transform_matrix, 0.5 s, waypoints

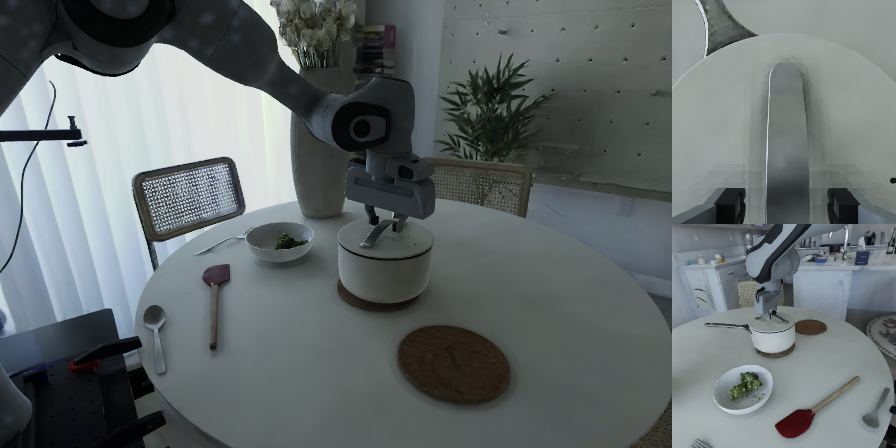R 715 -2 157, -1 0 -100, 26 -97 -1, 45. Camera 189 -600 484, 51 77 -38, 83 -56 -1
matrix: 0.965 0.262 -0.013 0.715 0.262 -0.965 0.004 -0.002 -0.012 -0.008 -1.000 0.157; gripper: 0.045

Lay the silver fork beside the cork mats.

matrix: 0.964 0.265 -0.010 0.698 0.265 -0.964 0.001 0.029 -0.010 -0.003 -1.000 0.195
